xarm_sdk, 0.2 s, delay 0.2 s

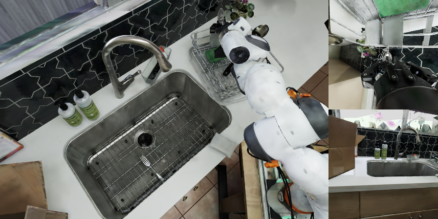R 336 -745 433, 7 -92 -38, 99 11 -9, 27. Camera 549 121 1151, 3 -46 -89, -100 -8 1
arm.set_servo_cartesian([336.2, -745.1, 433.0, -166.6, 67.2, 108.7])
arm.set_gripper_position(259)

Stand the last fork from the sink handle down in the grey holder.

arm.set_servo_cartesian([330.1, -646.8, 488.2, -172.8, 54.0, 102.9])
arm.set_gripper_position(254)
